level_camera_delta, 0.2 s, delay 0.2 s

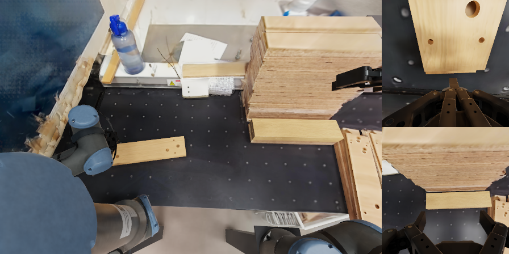R 381 320 283, 4 87 48, 100 -1 -6, 88. L -432 698 253, -38 92 -5, 12 -1 -99, 0. Camera 742, -1 87 49, 100 1 0

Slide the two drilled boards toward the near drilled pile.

L496500501501500498500
